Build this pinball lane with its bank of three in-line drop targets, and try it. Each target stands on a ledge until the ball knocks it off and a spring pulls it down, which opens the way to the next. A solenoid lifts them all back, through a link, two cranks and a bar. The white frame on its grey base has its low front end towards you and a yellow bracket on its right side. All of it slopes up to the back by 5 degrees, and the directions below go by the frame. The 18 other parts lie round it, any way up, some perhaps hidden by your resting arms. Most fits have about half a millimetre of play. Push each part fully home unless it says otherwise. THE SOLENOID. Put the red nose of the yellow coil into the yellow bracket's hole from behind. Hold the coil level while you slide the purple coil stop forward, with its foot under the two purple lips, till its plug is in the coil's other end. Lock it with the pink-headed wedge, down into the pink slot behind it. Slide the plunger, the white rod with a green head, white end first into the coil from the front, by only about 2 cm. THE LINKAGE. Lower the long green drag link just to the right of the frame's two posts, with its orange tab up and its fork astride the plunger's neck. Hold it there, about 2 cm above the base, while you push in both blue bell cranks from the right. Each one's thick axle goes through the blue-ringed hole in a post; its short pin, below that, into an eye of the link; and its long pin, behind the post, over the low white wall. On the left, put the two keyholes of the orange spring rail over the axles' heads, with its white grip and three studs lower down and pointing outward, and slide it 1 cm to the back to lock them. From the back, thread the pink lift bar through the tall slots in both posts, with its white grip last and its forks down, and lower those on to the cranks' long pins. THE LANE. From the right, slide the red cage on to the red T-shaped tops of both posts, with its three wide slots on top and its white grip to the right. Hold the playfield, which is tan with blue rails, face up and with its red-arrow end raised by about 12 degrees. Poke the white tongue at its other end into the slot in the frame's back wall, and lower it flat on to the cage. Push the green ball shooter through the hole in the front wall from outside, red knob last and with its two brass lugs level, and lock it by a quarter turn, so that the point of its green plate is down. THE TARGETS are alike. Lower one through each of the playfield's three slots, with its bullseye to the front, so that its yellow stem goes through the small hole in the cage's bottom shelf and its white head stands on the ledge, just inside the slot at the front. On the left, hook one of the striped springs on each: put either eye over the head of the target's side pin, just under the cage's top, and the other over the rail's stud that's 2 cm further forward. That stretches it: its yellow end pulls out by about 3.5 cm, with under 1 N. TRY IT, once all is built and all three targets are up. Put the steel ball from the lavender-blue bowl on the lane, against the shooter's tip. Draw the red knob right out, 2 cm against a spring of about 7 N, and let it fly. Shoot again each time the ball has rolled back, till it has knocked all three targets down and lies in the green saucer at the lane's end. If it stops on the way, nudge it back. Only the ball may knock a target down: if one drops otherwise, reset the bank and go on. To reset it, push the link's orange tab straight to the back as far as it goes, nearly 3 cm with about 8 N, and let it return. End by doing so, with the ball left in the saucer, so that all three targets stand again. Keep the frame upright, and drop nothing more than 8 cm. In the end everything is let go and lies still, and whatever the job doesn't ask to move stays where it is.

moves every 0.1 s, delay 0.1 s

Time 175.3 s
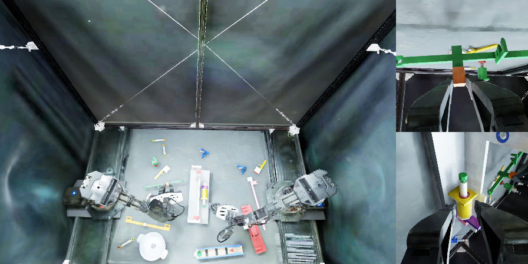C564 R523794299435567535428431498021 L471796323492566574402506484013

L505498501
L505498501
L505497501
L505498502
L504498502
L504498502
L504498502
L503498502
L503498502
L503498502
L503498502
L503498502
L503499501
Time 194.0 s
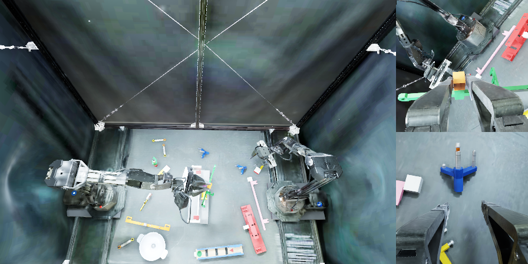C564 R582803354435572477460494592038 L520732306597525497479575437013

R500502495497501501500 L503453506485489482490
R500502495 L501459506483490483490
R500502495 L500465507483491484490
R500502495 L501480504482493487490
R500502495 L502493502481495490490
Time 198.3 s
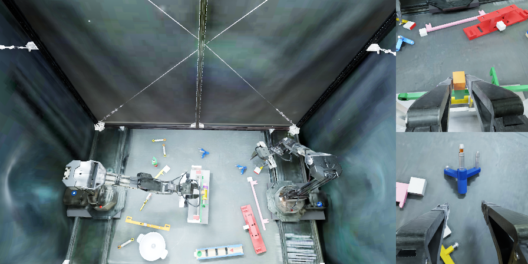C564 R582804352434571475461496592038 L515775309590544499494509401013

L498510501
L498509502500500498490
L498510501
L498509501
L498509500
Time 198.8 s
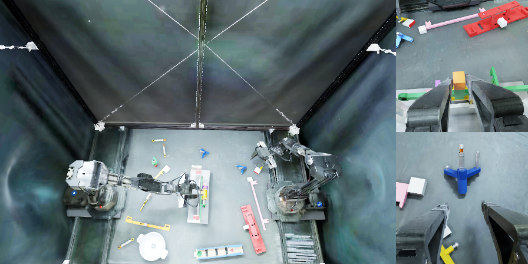C564 R582804352434571475461496592038 L514779310591542498494509401013

L498509501500500499490
L498509500
L499509501
L499507501
L499507501
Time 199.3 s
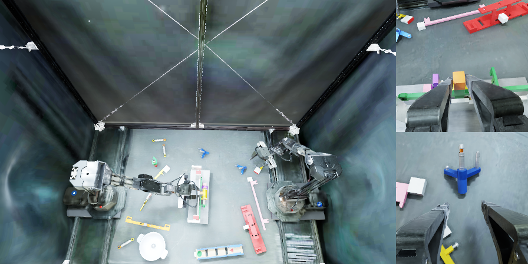C564 R582804352434571475461496592038 L514783310591541498494509401013

L499507501
L499507500
L499504501
hold
hold
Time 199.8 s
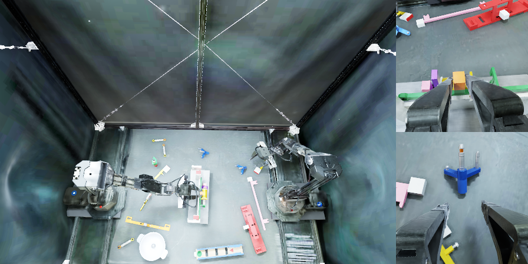C564 R582804352434571475461496592038 L514785310591541498494509401013

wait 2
L499502500
L500503500
L500505500
L500506500
L500503500
hold
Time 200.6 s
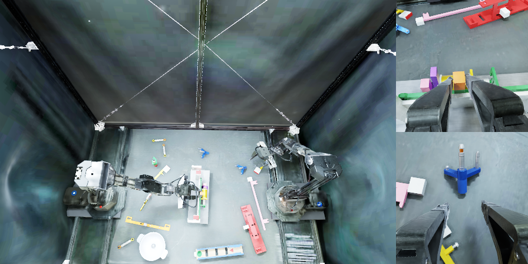C564 R582804352434571475461496592038 L513787310591541498494509401013

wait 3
L500502501
L500504501
L500506501
L500507501
L499504500
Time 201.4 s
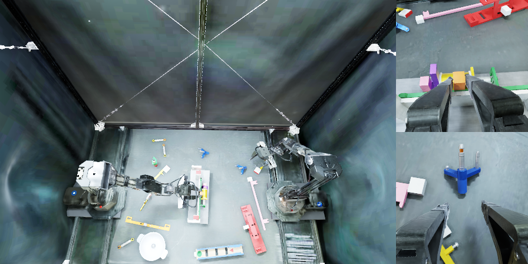C564 R582804352434571475461496592038 L513789310591541499494509401013

L499502500
hold
hold
L500501500
hold
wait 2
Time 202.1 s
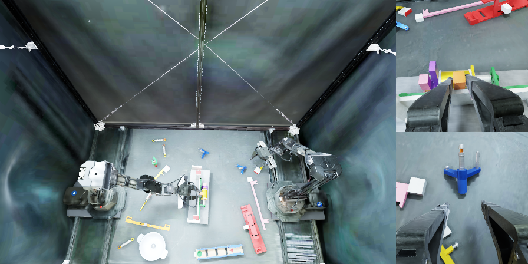C564 R582804352434571475461496592038 L513790311591541498494509401013

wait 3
R494506497500500500513
R488512495500500500513
R489511495500499500507
R489510495
R489510495
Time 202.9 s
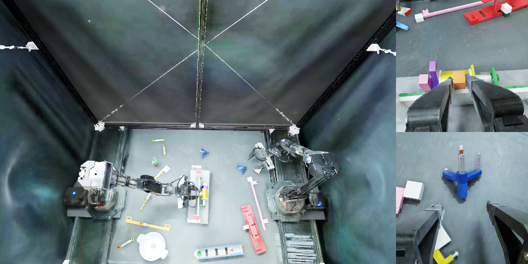C564 R579807352434571475462496592050 L513790311591541498494509401013

R490508495
R492507495
R493507496
R493507496
R494505497
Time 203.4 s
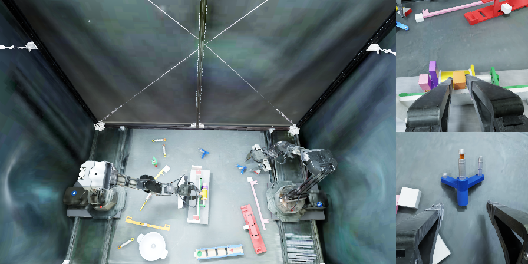C564 R576810351434571475462496592050 L513790311591541498494509401013

R494505497
R494505496
R494505496
R496504497
R498502498
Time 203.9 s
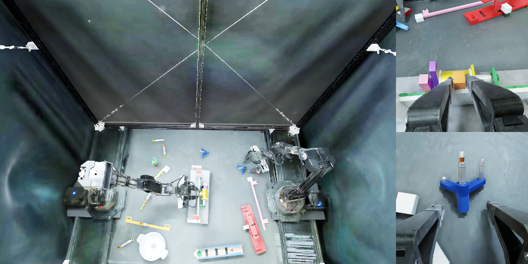C564 R574812350434571475462496592050 L513790311591541498494509401013

R499501498
R498500498
R498500498
R499500498
R499500498
R499500498
R499500498
R499500498
hold
R499500499500499500460
R499500501501500500460
R500500501501500500464
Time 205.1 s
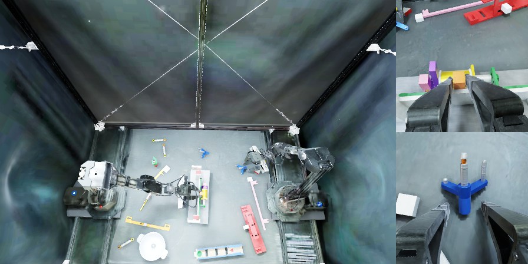C564 R574812349434571475461497592027 L513790311591541498494509401013

R500500500500500500483
R500500500500500500488
R500500500500500499488
R500500500500500499488
hold
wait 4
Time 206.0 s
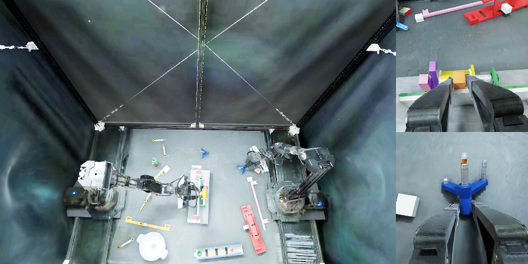C564 R573812349434571475461496592013 L513790311591541498494509401013

hold
R500493500
R500486500
R500476503502500501490
R501470506503500501490
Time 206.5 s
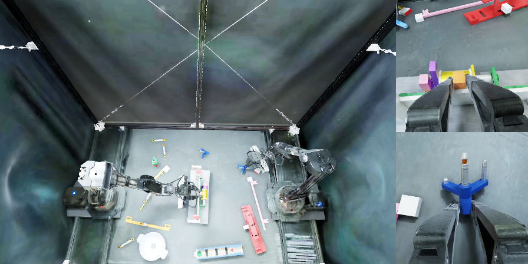C564 R574810349435572475461497592013 L513790311591541498494509401013

R507475520510502501490
R513482535517504500490
R512490531513505500490
R515492532514505499490
R517493536517505498490
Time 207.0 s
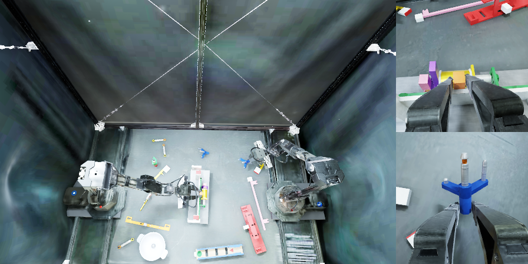C564 R577803356435575487464485592013 L513790311591541498494509401013

R515493533515505498490
R513492535516506498490
R513491539519506497490
R512489544522508496490
R510488545522509495490
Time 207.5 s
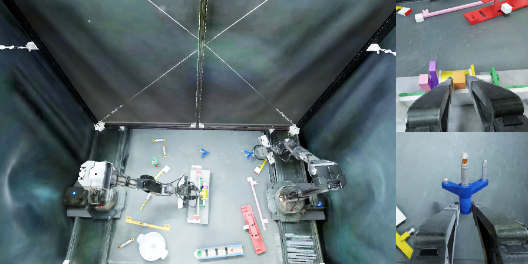C564 R582801369438578510469464588013 L513790311591541498494509401013

R506487543521509495490
R504487540521508494490
R501487537520509492490
R500486534519510492490
R500487529518511490490
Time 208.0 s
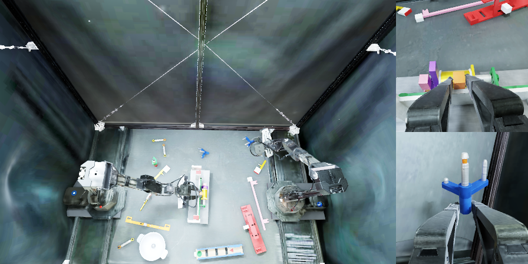C564 R585796388451575544474439575013 L513790311591541498494509401013

R502489524516512489490
R503493515513512487490
R505496509510513485490
R506499500506513483490
R508501495504513482490
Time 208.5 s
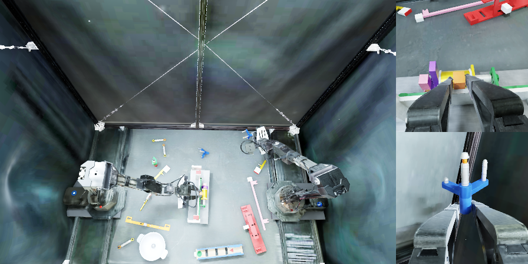C564 R585793394472572564472430566013 L513790311591541498494509401013

R507504487499515482490
R505505483498514481490
R500506480495511481490
R495505478494510481490
R488504474494509481490
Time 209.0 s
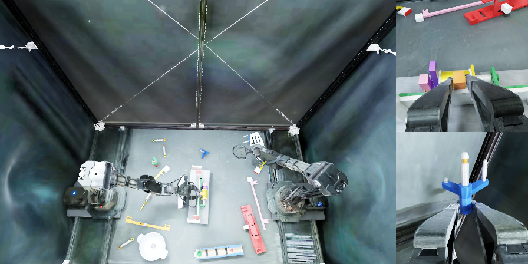C564 R588796386506576564465441573013 L513790311591541498494509401013

R483504471494508480490
R478503469494506481490
R477501471495505483490
R480500477497503487490
R484499481498502489490
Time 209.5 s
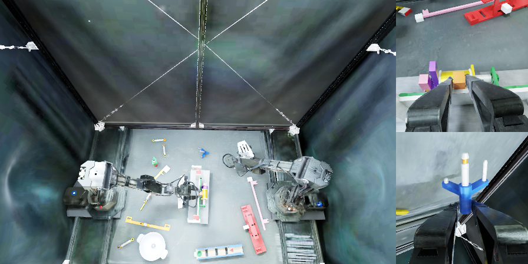C564 R582798372533576556459458581013 L513790311591541498494509401013

R487499484499502491490
R488498486499502493490
R489498489499501494490
R492498493499501496490
R493498495
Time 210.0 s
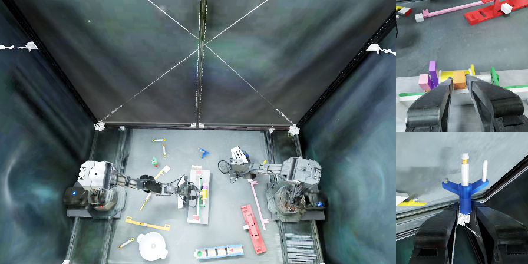C564 R578798364544573553457466583013 L513790311591541498494509401013

R494498496500500498490
R494498496500500497490
R493498496500500497490
R493498496500500497490
R494498496
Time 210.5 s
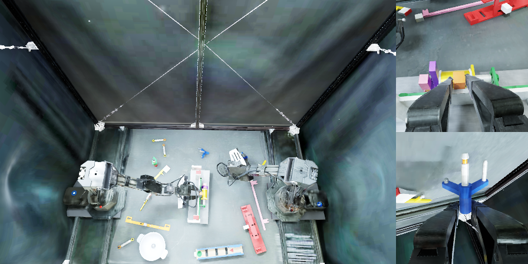C564 R577798361548571552456468584013 L513790311591541498494509401013

R494498498
R495497501
R496498502
R497498503
R497498503
R497498503
R497498503
R497498503
R497498503
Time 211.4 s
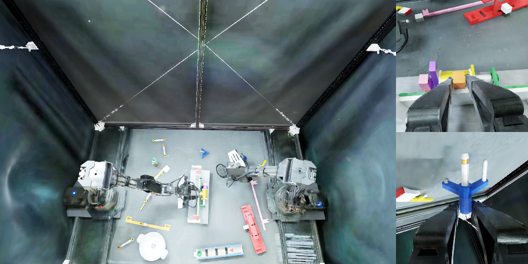C564 R576798360548570552455469584013 L513790311591541498494509401013

R498499502
hold
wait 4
R500504501499500499490
R500508500
R501506500
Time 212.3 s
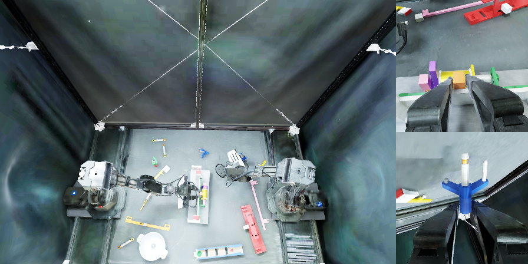C564 R575798360549570552455469584013 L513790311591541498494509401013

R500506500
R501507500
R501508500499501500490
R501508500
R502508500
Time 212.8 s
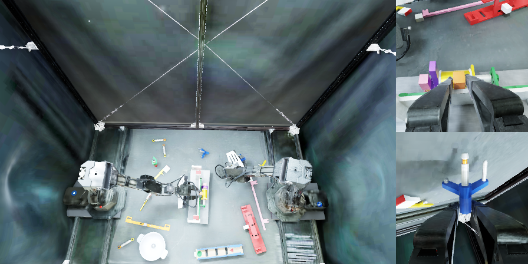C564 R574801360549570552454471584013 L513790311591541498494509401013

R502508501
R502506501
R503503501
R502501500
R502501500
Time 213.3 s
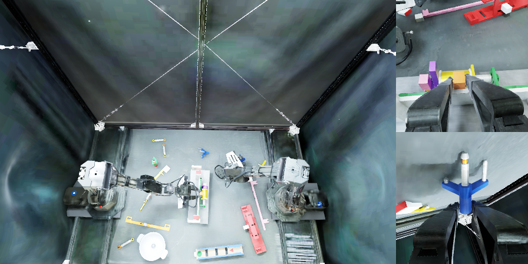C564 R574803360549571551454471584013 L513790311591541498494509401013

R502501500
R502501500
R502500500
R502500500
R503500500
R502500500
R503500500
R502500500
R503500500
R502500500
R503500500
R503500500
R503500500
R503500500
R503500500
R503500500
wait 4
R500500500500500500520
R500500501500500500520
R499499501500500500516
hold
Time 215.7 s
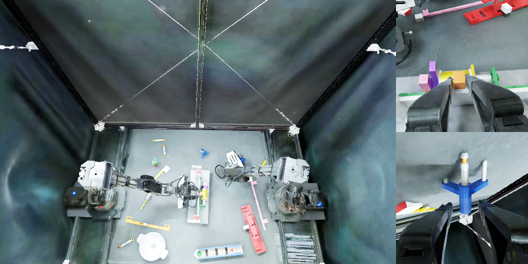C564 R575803360549571551455471584031 L513790311591541498494509401013

hold
hold
R498498500499499503500
R497498498497498506500
R497497498494496511500
R498497498492494514500
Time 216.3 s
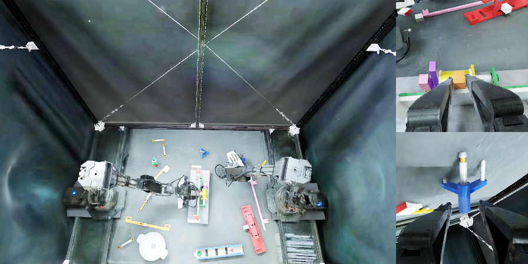C564 R574803360545574550455470584032 L513790311591541498494509401013

R499499499491493516500
R499501499491493517500
R499501499490493518500
R499501498490494518500
R499502499490494518500
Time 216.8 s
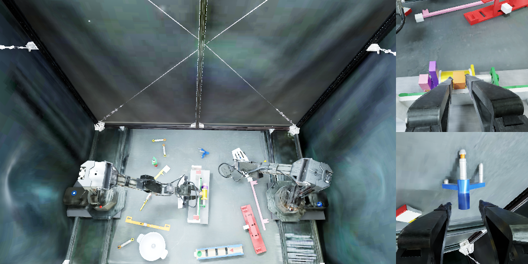C564 R574803360521588542454471584032 L513790311591541498494509401013

R499502499491494518500
R499503498491494517500
R498504498491495516500
R497505499492496514500
R497505500494498512500
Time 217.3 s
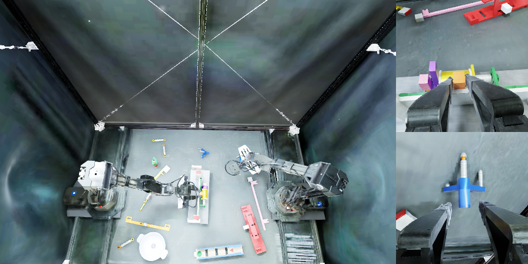C564 R574803360493595529452471583032 L513790311591541498494509401013

R497504500496499509500
R497504500497499507500
R497503499498499504500
R498503499
R498502499
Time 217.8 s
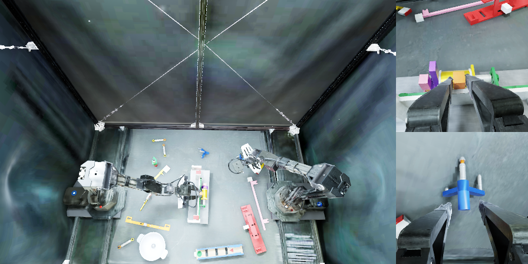C564 R574804360485596525453471583032 L513790311591541498494509401013

R498502500
R498502500
R498502500
R498502500
R498502500
R498502500
R498502500
R499502499
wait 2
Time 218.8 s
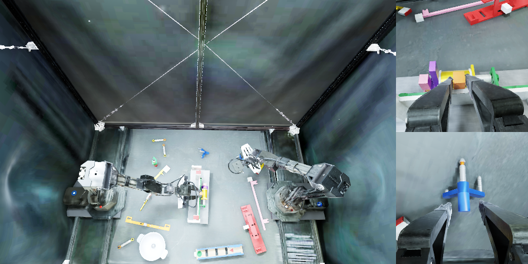C564 R573805360484595525453470583032 L513790311591541498494509401013

hold
R500501500499500500468
R500501500499500500468
R500500501500500500482
R501501500500500500488
R500500500500500500488
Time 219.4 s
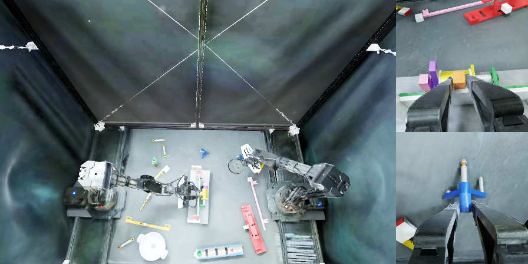C564 R573805360484596524453471583013 L513790311591541498494509401013

R500500500500500500488
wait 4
R500494500
R500487500
R498475499500500501490
R495466499501500503490
R489467487499498510490
R483471476497496515490
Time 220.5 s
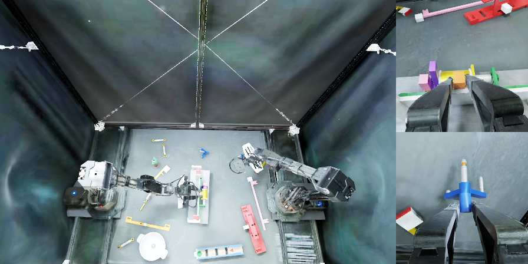C564 R574798358483596523453472584013 L513790311591541498494509401013

R486480480498497513490
R486485475497496514490
R484485470497494517490
R486488475497496514490
R481488477498497514490
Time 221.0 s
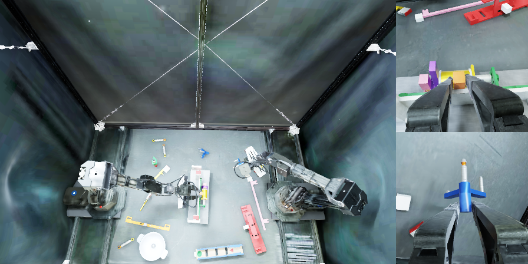C564 R567789347460590517454464581013 L513790311591541498494509401013

R474487475498496516490
R476488477499496514490
R474488478499497514490
R471486476499497515490
R471486477499496514490
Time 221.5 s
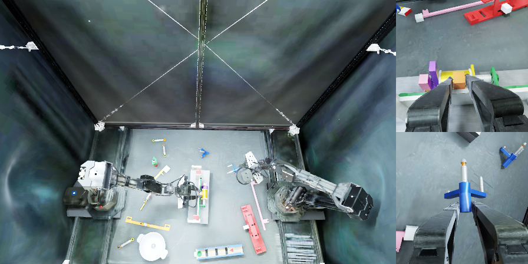C564 R558784339443581514458457580013 L513790311591541498494509401013

R471486475498497514490
R470485475497499515490
R470485473497499515490
R471485471497500514490
R472486469496501514490
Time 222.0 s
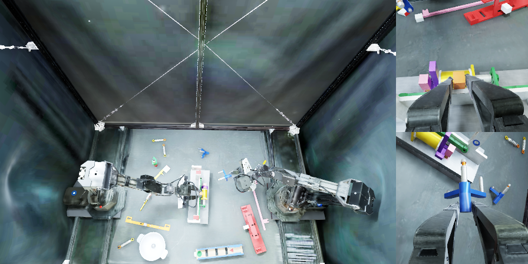C564 R545778328426567509465450579013 L513790311591541498494509401013

R473487469495501513490
R476491467494503511490
R479494465493505510490
R485496471495504507490
R490502469495506504490
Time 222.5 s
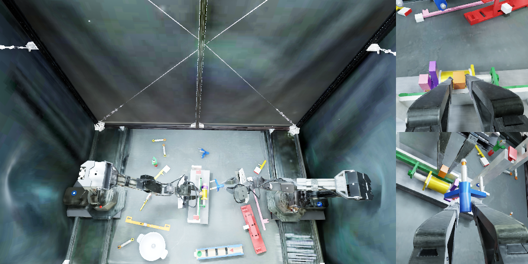C564 R533773312415552507477450584013 L513790311591541498494509401013

R492506468494509502490
R498514461494510498490
R501517461496511496490
R500510474498508497490
R498511475500508496490
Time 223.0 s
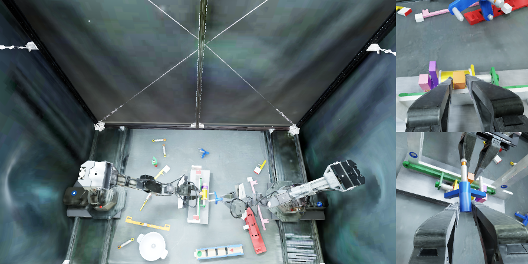C564 R533778299417554515487456589013 L513790311591541498494509401013

R497515474501510495490
R497515472502509495490
R491515472502508496490
R485515477502508497490
R484512481502506498490
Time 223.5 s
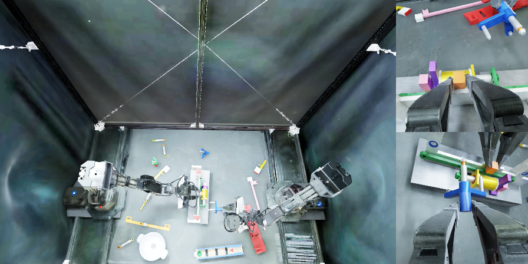C564 R533787290426561528495453588013 L513790311591541498494509401013

R486510482501504499490
R487508484501503500490
R488506485500503501490
R490504487500502502490
R492501489
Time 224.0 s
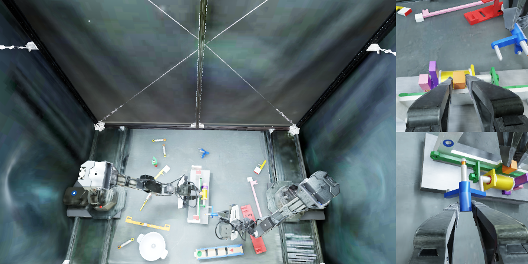C564 R529794286431563535499450587013 L513790311591541498494509401013

R493500490500501502490
R492499490
R493499490500501502490
R493499490
R493499490499501502490
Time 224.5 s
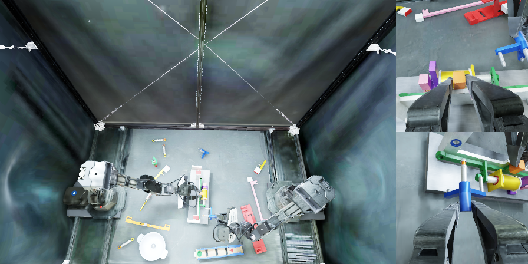C564 R528797284432563538501449586013 L513790311591541498494509401013

R494499491
R495497492
R495494492
R495494493
R496494493
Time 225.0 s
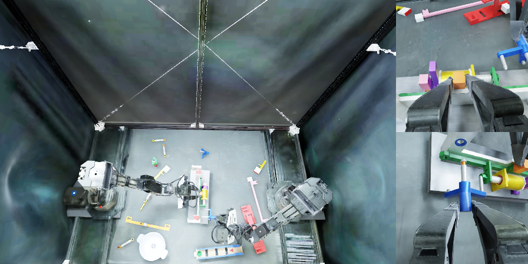C564 R527798283433563539501449586013 L513790311591541498494509401013

R496495493
R496494493
R496494494
R496494494
R496494494
R495494494
R495494494
R496495494
R497495495
R497495496
R497495496
R497495496
R497495496
R497495496
R498496496
R498497497
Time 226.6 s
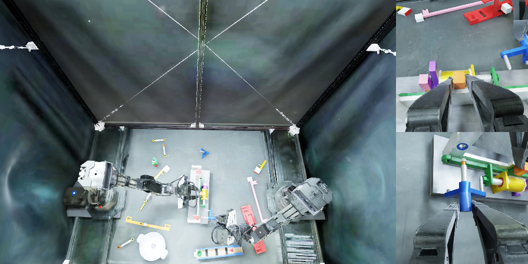C564 R527797282432562538502449586013 L513790311591541498494509401013

R499497498
R499498499
R499498499
R499498499
R499498499
R499498499
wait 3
R498498499
R495497499501500500490
R495498500
R495500502
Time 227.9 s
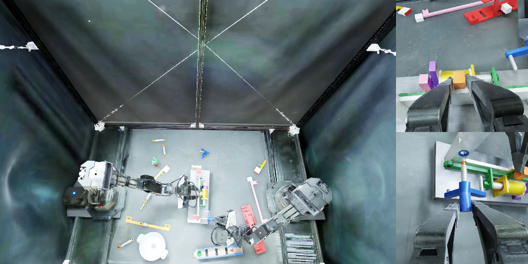C564 R525795281431561537502450586013 L513790311591541498494509401013

R495502503
R496503504
R497504505
R499505505
R500505504
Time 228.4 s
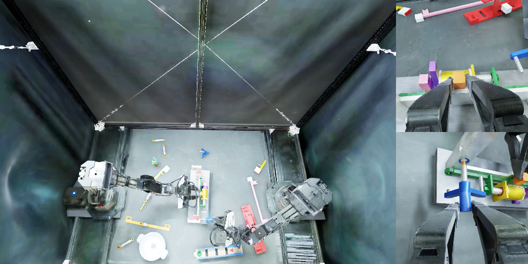C564 R523795280430561537502450587013 L513790311591541498494509401013

R500505505
R500505505
R500505505
R500505504
R500505505
R500503503
R500502503
R500502503
R500502503
R500502503
R500502503
R500502502
